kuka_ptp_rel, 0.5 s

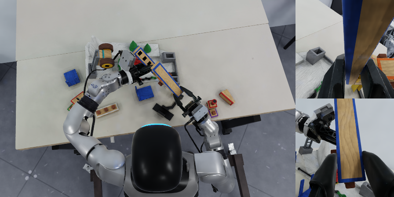R joints 5 -21 3 -27 19 -19 28, 256 -82 181, 68 64 36, 60 -76 23, 32. L joints -69 59 -47 4 -95 28 -16, 360 10 186, 45 -87 -19, -76 -49 43, 16. Camera -32 36 1013, 31 -1 -95, -4 -100 0

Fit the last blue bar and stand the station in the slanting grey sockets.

R: PTP_REL {A1 1.83, A2 0.17, A3 -0.45, A4 -2.63, A5 -0.84, A6 1.03, A7 -0.87}
R: GRIP(17.5)
L: PTP_REL {A1 -0.22, A2 -0.18, A3 -0.20, A4 0.08, A5 0.11, A6 -0.18, A7 -0.31}
L: GRIP(0.0)
